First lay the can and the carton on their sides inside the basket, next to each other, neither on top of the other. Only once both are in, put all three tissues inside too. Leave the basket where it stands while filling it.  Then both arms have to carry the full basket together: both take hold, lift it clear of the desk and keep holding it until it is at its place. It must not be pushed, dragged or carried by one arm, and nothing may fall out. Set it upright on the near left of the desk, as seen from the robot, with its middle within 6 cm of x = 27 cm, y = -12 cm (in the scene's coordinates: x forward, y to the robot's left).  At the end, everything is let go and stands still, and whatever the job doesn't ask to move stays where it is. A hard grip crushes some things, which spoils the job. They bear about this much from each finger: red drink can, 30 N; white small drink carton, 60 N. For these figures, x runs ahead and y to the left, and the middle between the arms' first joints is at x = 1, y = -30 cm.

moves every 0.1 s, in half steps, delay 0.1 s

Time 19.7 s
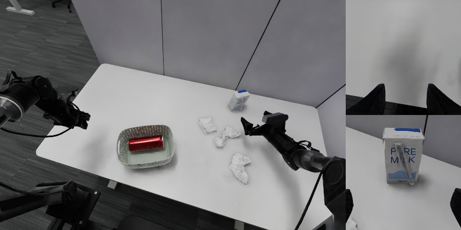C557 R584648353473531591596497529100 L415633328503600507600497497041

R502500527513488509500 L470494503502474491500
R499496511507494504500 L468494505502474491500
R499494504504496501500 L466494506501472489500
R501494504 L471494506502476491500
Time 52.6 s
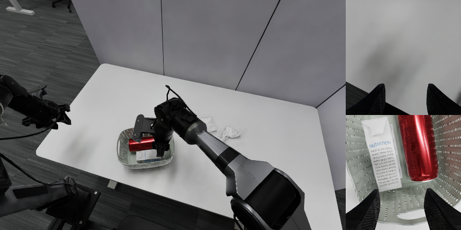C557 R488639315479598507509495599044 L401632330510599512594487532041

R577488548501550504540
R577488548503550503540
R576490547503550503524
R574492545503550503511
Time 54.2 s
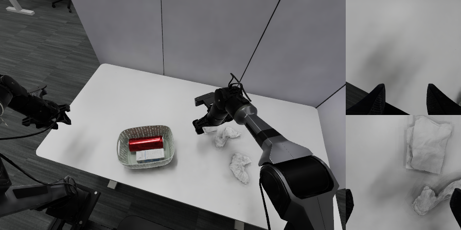C557 R536649337493599513591501542099 L401632330510599512594487532041

R519502528506516500500
R520502527506516500500
R520502527506514500500
R518500526507512502500
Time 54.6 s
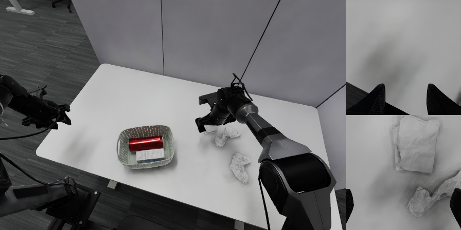C557 R539651339495599513594501534099 L401632330510599512594487532041

R516500525507510502500
R516500525506510500500
R513500523506510500500
R509498522506508500500
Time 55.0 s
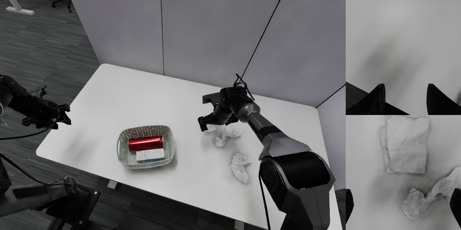C557 R541653340495599512596501529099 L401632330510599512594487532041

R506494519506506500500
R503492518507504502500
R501490516507502502500
R501490516506500500500
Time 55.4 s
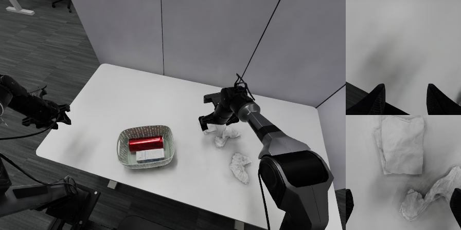C557 R542653341496599512597501526099 L401632330510599512594487532041

R499490517506500500500
R500492513506500500500
R500496508
R501498504
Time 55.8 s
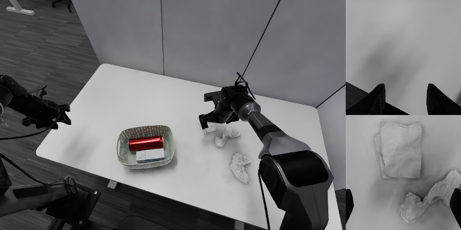C557 R542652343495599515597501526099 L401632330510599512594487532041

hold
hold
hold
R499508502498500499495
R497516503496500499495
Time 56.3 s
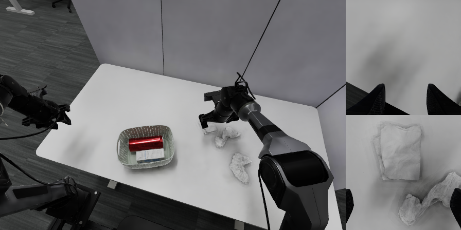C557 R542652343495599515597500526098 L401632330510599512594487532041

R494540508489500497495
R492558509482500497500
R495550504484500496500
R495546497484500496500
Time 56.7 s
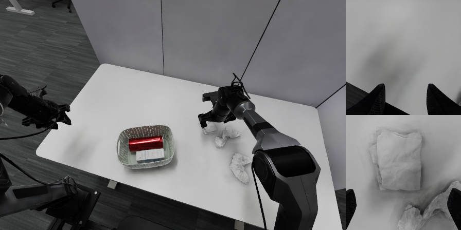C557 R542658346496599512597500525093 L401632330510599512594487532041

R495540497487500498500
R495530497491500498500
R494530495491500498500
R494528495491500498500
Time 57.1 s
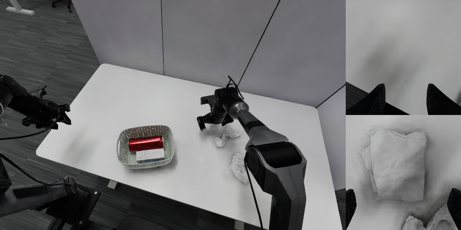C557 R542664346498600507597501525093 L401632330510599512594487532041

R494526495491500498500
R496518493493498498500
R496516493493498498500
R494516493494498500500
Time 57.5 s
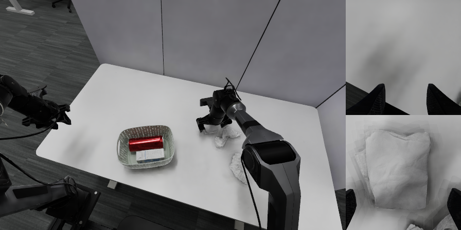C557 R542668346498600504597501525093 L401632330510599512594487532041

R494518493494498500500
R496520493493498498500
R496518493494500500500
R496512493496500499495
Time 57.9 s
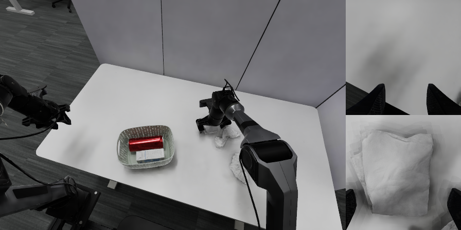C557 R542671346499600503597501525093 L401632330510599512594487532041

R496508493496498499495
R494504495496498499490
R494504493496498499490
R496502493496498499490
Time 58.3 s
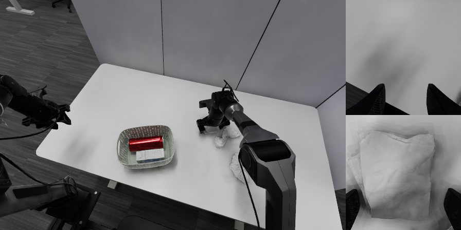C557 R542672347499600502597500525084 L401632330510599512594487532041

R496502493496498499490
R496502493498500501490
R496502495498500501490
R499502496500500500490
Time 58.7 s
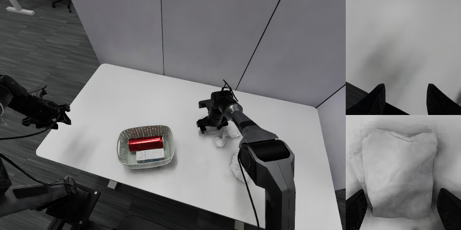C557 R542672346499600501597501525069 L401632330510599512594487532041

R499502496498500501490
R499502498500500500490
R499502498500500500490
R499502498500500500490
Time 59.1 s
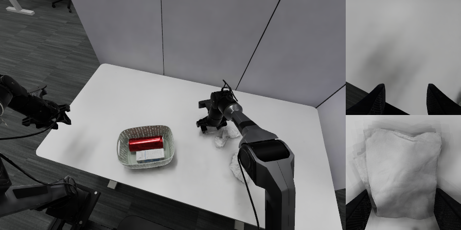C557 R541672346499600501597500525062 L401632330510599512594487532041

R499502498498500501495
R499502496498500501495
R499502498500500500495
R499502498500500500505
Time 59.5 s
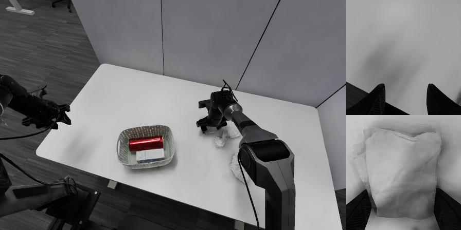C557 R541672346499600501597500525062 L401632330510599512594487532041

hold
hold
hold
R500484500502498501500
R500466500504496501500
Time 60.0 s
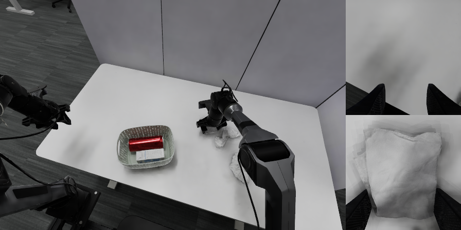C557 R541672345499600501597501525062 L401632330510599512594487532041

R498424501513488502500
R495382506521482502500
R480356504528472504500
R466352497530466504500
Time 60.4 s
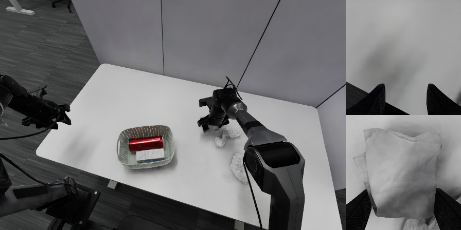C557 R541662344498600506595500531062 L401632330510599512594487532041

R445376483525458501500
R428398473521454500500
R420428467516456499500
R419450465512458499500
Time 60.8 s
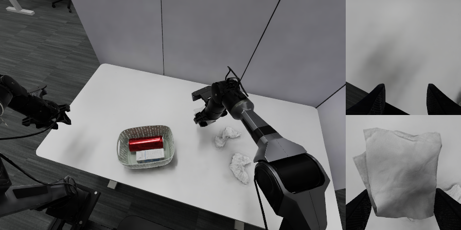C557 R532644341494598517586496551062 L401632330510599512594487532041

R431464472508466498500
R433474476508468498500
R430478475508466498500
R432480474506468498500
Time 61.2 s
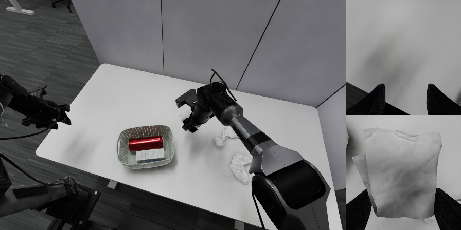C557 R519641335492598517574495567062 L401632330510599512594487532041

R428480475508466498500
R426480474508466500500
R428480475508466500500
R426482476508466500500
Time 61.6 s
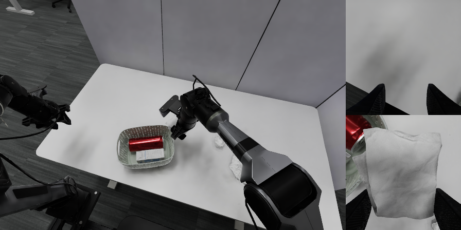C557 R507640329490598516560493580062 L401632330510599512594487532041

R424482474508466500500
R425482478509468502500
R422484477509466502500
R420488477509466502500
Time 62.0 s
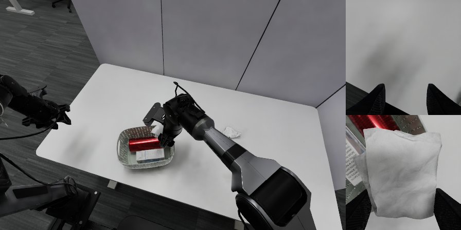C557 R495639322487598516544492589062 L401632330510599512594487532041

R420488477509468502500
R418488476511468501500
R417490474511466503500
R422490477511468503500
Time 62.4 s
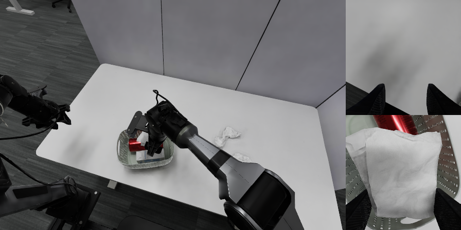C557 R483640317484598515527489596062 L401632330510599512594487532041

R433506484506472500500
R444520493504476499500
R465516502504484499500
R483520505501492498500
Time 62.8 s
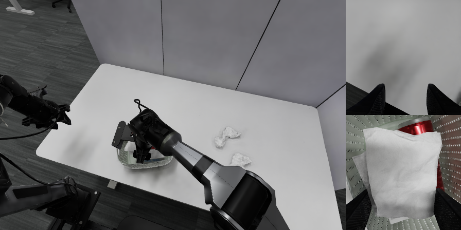C557 R473643312483598514512488599062 L401632330510599512594487532041

R493520510499496498500
R493522512499496498500
R493512512
R496508514
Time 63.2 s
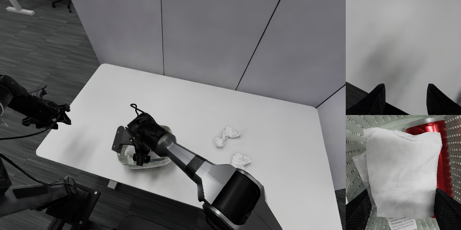C557 R473649311486598511509490599062 L401632330510599512594487532041

R498504515502500501500
R499504517
R498508515500500500500
R498510515
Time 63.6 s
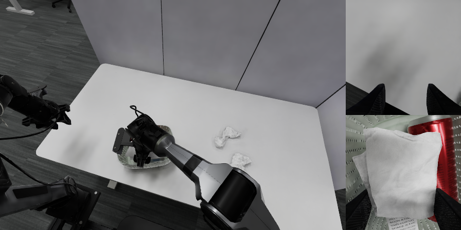C557 R473651311487599510508491599062 L401632330510599512594487532041

R499508517
R501504516502500501500
R498498515502500501514
R496496516502500501513
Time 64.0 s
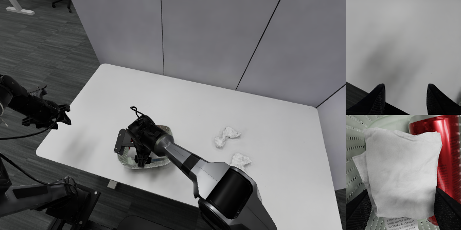C557 R473654311489599508508492599064 L401632330510599512594487532041

R496492514503500503508
R497492511
R497492511
R497492511
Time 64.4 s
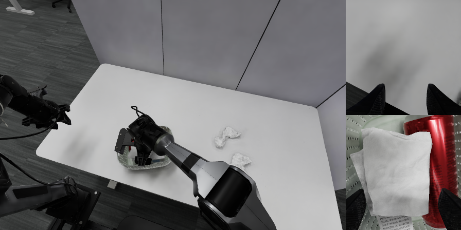C557 R474654312489599508508492599073 L401632330510599512594487532041

R496492509
R496492507
R497494505
R499496504
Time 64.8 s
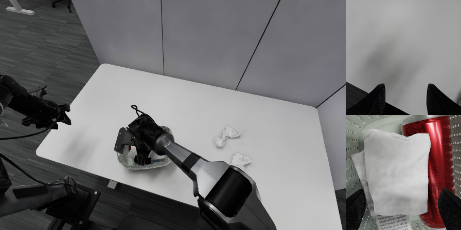C557 R473653313488599509507492599073 L401632330510599512594487532041

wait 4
R500486500502500501500
R500472500503500503500
R508438500509506508500
R517406501512510513500
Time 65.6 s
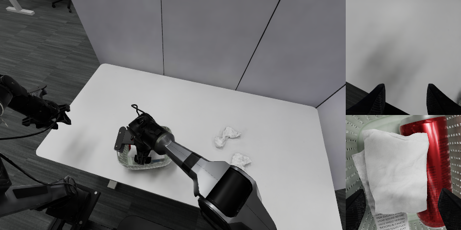C557 R473652313487599510508491599073 L401632330510599512594487532041

R540412507510526512500
R558432514505538509500
R572466519499548504500
R576486519497550503500
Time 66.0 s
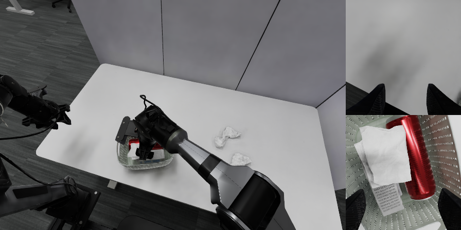C557 R478639315483597517522487597073 L401632330510599512594487532041

R576494519496552501526
R573496520496552501526
R573494520497550503515
R572494519499550502500
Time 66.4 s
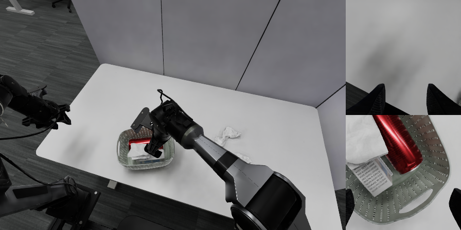C557 R490638319487597518548490587098 L401632330510599512594487532041

R572494519499550504500
R570494519499552504500
R570494519499552504500
R570494519501550504500
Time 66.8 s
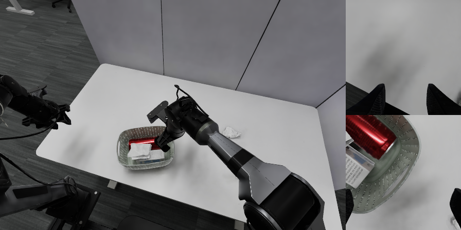C557 R501637322491598520570492571099 L401632330510599512594487532041

R570496519501550504500
R570496519501550504500
R570496519501550504500
R570494517503550503500
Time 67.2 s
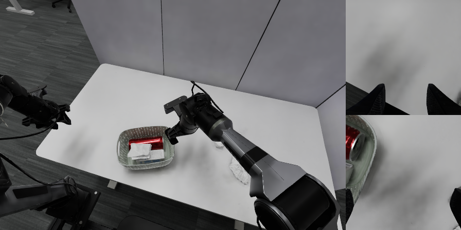C557 R512637326495598522587494549099 L401632330510599512594487532041

R570496517504550505500
R569498515504550505500
R568500518504550505500
R567500516503550503500
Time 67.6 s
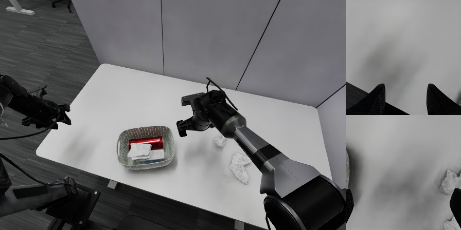C557 R523637329499597523597496523099 L401632330510599512594487532041

R565502516503550503500
R565504516503550503500
R565508514503550503500
R565510514503550503500
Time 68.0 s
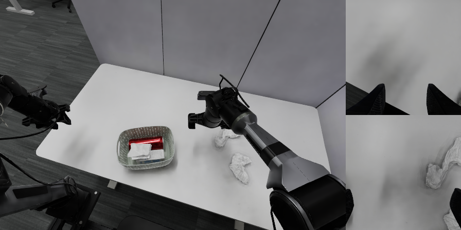C557 R533637333503597524600498496099 L401632330510599512594487532041

R564516513503550503500
R562522513501550504500
R560530514499550502500
R560536512499550502500
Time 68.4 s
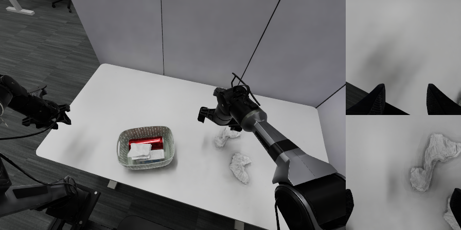C557 R543639336508597525595501468099 L401632330510599512594487532041

R554540513498548501500
R548536513500544500500
R536532510500536500500
R528526509500528500500
